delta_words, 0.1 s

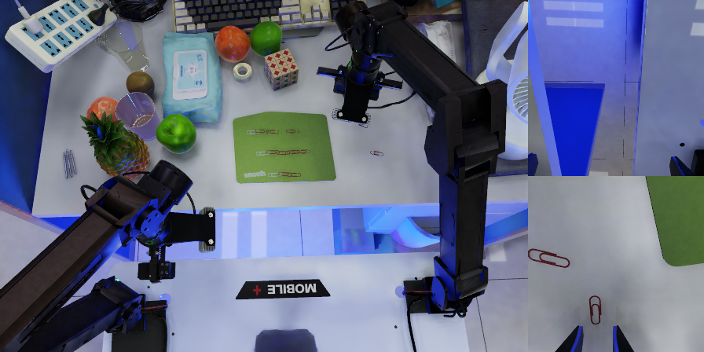R 185 834 460, 0 100 -1, -98 0 22, 20. L -189 795 145, -1 100 0, 3 0 -100, 87. Camera 871, -1 95 32, 100 1 0

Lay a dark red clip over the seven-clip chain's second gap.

R right 5 down 4 away 1 ccw 1 tipright 1 close 1 L right 0 tipaway 0 open 1
